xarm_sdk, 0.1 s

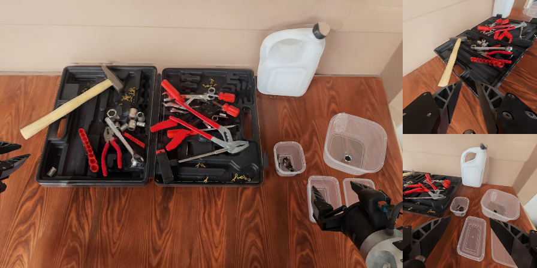R 357 -298 130, 79 23 -57, 28 -96 0, 80. L 362 391 124, 63 -36 -69, -60 -79 -14, 27. Camera 109 -48 788, 47 6 -88, 12 -99 0
right.set_servo_cartesian([356.5, -298.5, 130.0, -179.7, -55.4, 15.9])
right.set_gripper_position(850)
left.set_servo_cartesian([362.3, 390.7, 124.4, -168.5, -45.3, -45.6])
left.set_gripper_position(287)

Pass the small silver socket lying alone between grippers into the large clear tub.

left.set_servo_cartesian([359.6, 382.2, 112.4, -167.5, -36.8, -57.8])
left.set_gripper_position(263)
